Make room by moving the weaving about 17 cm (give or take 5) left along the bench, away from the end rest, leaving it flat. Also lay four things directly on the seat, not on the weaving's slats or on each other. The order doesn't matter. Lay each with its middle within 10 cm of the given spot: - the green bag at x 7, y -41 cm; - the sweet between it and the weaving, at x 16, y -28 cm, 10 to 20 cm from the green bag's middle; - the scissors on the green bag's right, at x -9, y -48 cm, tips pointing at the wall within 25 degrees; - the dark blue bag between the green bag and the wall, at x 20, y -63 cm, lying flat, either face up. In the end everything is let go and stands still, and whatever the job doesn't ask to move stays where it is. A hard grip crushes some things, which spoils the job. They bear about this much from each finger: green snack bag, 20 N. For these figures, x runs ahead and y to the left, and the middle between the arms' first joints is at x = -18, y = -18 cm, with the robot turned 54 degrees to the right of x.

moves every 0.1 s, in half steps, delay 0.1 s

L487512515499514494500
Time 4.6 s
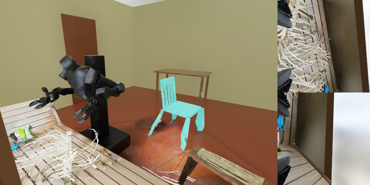C516 R244632565453522415412499548082e321614692 L372636506434556450439500580082e445600614

L473524531496528487500
L467532542496534482500e564444454
L466534545499536483500e565446445
L469534546499536483500
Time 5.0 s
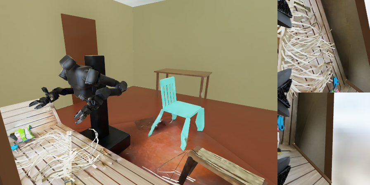C516 R244632565453522415412499548082e321614692 L367640511432561460455507589082e453594608

L469532541497534484500
L467532542497534484500
L467532542497536484500
L468530544497536484495
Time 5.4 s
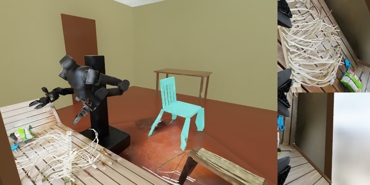C516 R244632565453522415412499548082e321614692 L361647519432568475479514597082e461588595

L468530544496536482495
L468532544498534481494e515482391
L464528541497534484500e507486384
L466528541497536484500
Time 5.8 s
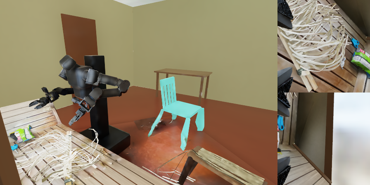C516 R244632565453522415412499548082e321614692 L355653527436577490505517598078e464585575

L468528540495536485500
L467528538494534483500
L467528538496534482500
L467526538495536485500
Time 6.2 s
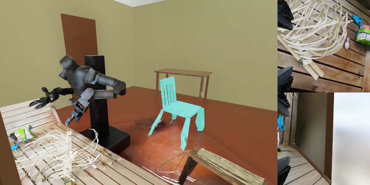C516 R244632565453522415412499548082e321614692 L348659535445584502530518594077e460583552

L469528533495536485500
L470528534494536483500
L464526535494538483500e423584459
L456528543494540483495e410586461
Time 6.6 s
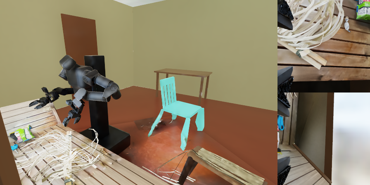C516 R244632565453522415412499548082e321614692 L343665542457589511553515583077e448587534

L456528543494540483495e404572457
L459530540495538485494
L465532534495534485500
L475542527495532485500
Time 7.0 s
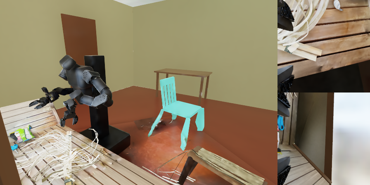C516 R244632565453522415412499548082e321614692 L336671550472594518574510566072e432601527

L483546519494528487500
L490540511496522491500
L495532509498518492500
L498528505498514492500
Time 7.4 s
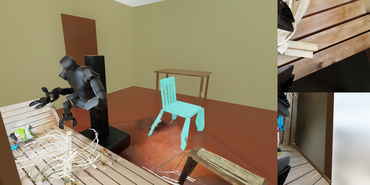C516 R244632565453522415412499548082e321614692 L333679554483597519586505551071e420605523

L498522505497510495500
L498518505498508496500
L500516504499508498500
L499512503499506498500
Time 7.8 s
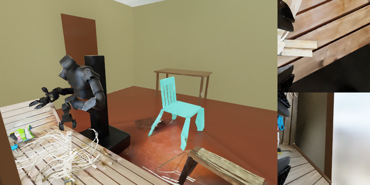C516 R244632565453522415412499548082e321614692 L333684555488597519589502545071e417606523

L498510501499504498500
L496510502499506498500
L499510503498506496500
L499510503
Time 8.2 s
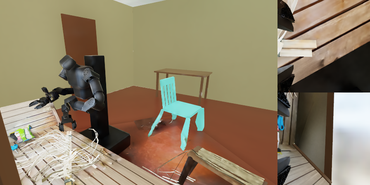C516 R244632565453522415412499548082e321614692 L333686555490598519591501542071e415606523

L499506503
hold
hold
hold
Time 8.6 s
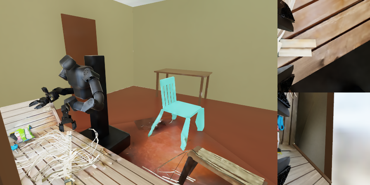C516 R244632565453522415412499548082e321614692 L333687556491598519591500541071e414607523

hold
L497516504
L495530507
L496532511
L498526510
L499516507
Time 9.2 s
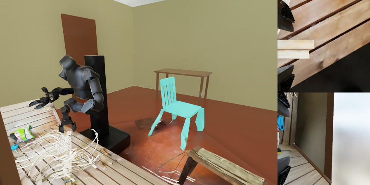C516 R244632565453522415412499548082e321614692 L331692556491598518591501541071e413609524

L501514506502502499489
L500512504502502499489
L500512504502500499491
L500510504500500500495
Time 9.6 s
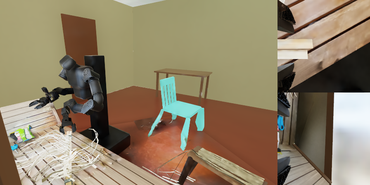C516 R244632565453522415412499548082e321614692 L331694557491598519591500541063e412610525

L500510504
L500512504
L500512504
L500506504502500499469
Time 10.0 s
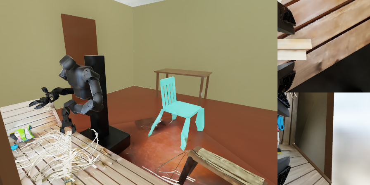C516 R244632565453522415412499548082e321614692 L331696557491598518591500541060e412611525

L502502504502500499470
L501500502500500500475
L501500502500500500488
L501500502500500500488
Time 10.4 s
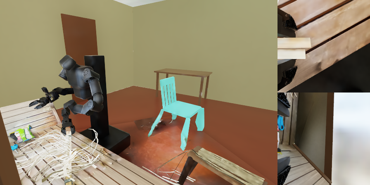C516 R244632565453522415412499548082e321614692 L331697558491598519591500541043e412611525

L501500502500500500488
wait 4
L510500493
L520500486
L538500468
L551500458
L560502449
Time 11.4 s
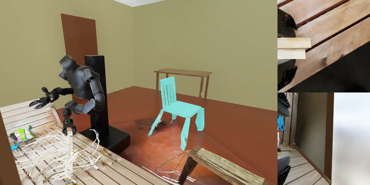C516 R244632565453522415412499548082e321614692 L336697555491598519592500540043e417608525

L561500451
L543500464
L544500466
L550500461
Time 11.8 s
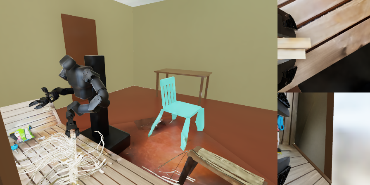C516 R244632565453522415412499548082e321614692 L346697547491598519591500540043e427600523

L543500464
L540500463
L550500461
L542500462
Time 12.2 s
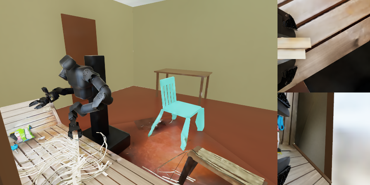C516 R244632565453522415412499548082e321614692 L355697541491598519592500540043e434593523

L542502462
L548500462
L549500459
L536500469
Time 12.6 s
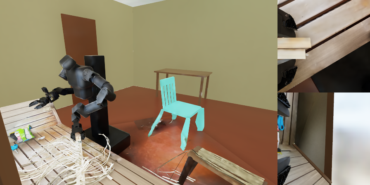C516 R244632565453522415412499548082e321614692 L364697534491598519592500540043e439586523

L515500486500500500523
L505500491500500500524
L498500496500500500520
L498500496500500500510
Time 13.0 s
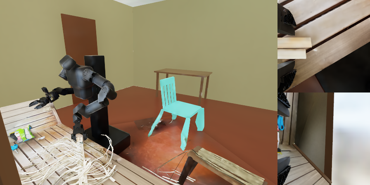C516 R244632565453522415412499548082e321614692 L367697531492598519591500540059e441584524

hold
hold
hold
hold
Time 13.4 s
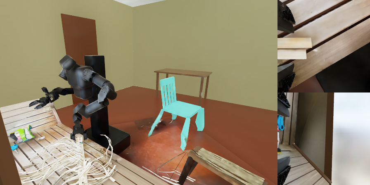C516 R244632565453522415412499548082e321614692 L367697531492598519591500540065e441583524

L502474495
L505450491
L504438485
L504438485
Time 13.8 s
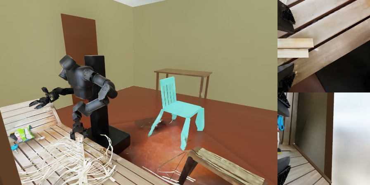C516 R244632565453522415412499548082e321614692 L368691530492598520592500540065e443580524

L501464488
L499488494
hold
hold
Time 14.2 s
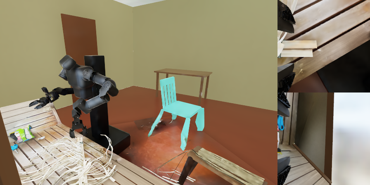C516 R244632565453522415412499548082e321614692 L368685529491598519591500540065e444576524

L473492504500506500500
L444484507500510500500
L423480506499512503500
L425480505501514502500
L427482504501514502500
